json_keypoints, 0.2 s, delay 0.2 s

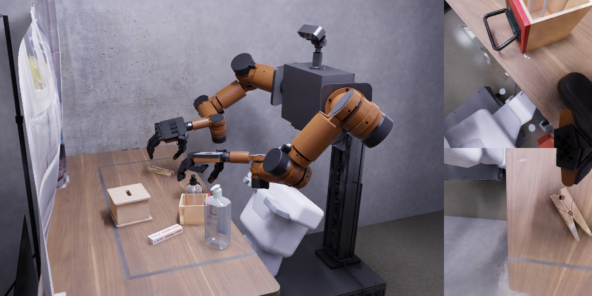R 544 -343 120, -6 -23 -97, -77 63 -10, 101, tips -93 -62 158, -141 -168 151, -116 -189 148, -38 -91 42, -19 -109 35. L 460 -41 91, 6 0 -100, 100 0 6, 104, tips -93 62 158, -143 172 148, -119 193 145, -37 91 42, -18 109 35. Camera 987 1677 902, -32 -88 -34, -94 34 0
{"right": {"points": [551.1, -315.4, 236.5, 590.4, -380.7, 126.0, 497.7, -304.6, 113.8], "thumb": [-93.3, -61.7, 158.2], "index": [-140.5, -168.2, 150.6], "middle": [-116.1, -188.8, 147.9], "ring": [-37.8, -90.6, 41.7], "little": [-18.6, -109.0, 35.1]}, "left": {"points": [453.3, -40.1, 211.2, 522.1, -40.7, 95.0, 398.0, -40.5, 87.9], "thumb": [-92.7, 62.0, 158.1], "index": [-143.3, 172.1, 148.3], "middle": [-119.1, 192.9, 145.2], "ring": [-37.1, 90.6, 42.1], "little": [-17.9, 108.8, 35.4]}}

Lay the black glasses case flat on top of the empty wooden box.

{"right": {"points": [551.1, -315.5, 236.2, 590.1, -380.8, 125.6, 497.8, -305.0, 113.5], "thumb": [-92.7, -62.0, 158.0], "middle": [-116.7, -189.4, 147.7], "ring": [-37.7, -90.7, 42.3], "little": [-18.6, -109.2, 35.5]}, "left": {"points": [456.1, -43.3, 177.8, 524.7, -43.3, 61.5, 401.0, -44.3, 54.5], "thumb": [-92.6, 61.9, 158.2], "index": [-143.2, 171.9, 148.2], "middle": [-119.0, 192.8, 145.2], "ring": [-37.2, 90.7, 42.2], "little": [-18.0, 109.0, 35.4]}}
